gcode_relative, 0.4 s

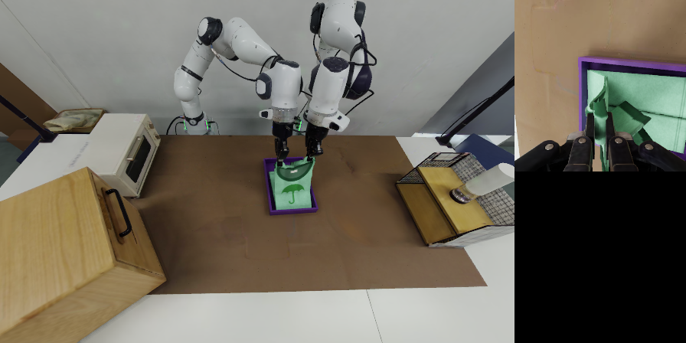R 559 91 211, 42 -1 -91, -90 -9 -42, 12. L 541 210 225, 14 2 -99, 99 8 14, 12. Camera 1017 -31 799, -58 4 -82, 2 100 4

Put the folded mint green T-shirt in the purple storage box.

T1 G91 G1 X29.5 Y1.6 Z-11.6 A-0.2 B2.8 C1.0 S0.0
T2 G91 G1 X29.0 Y3.4 Z-11.9 A-0.1 B2.6 C-1.1 S0.2
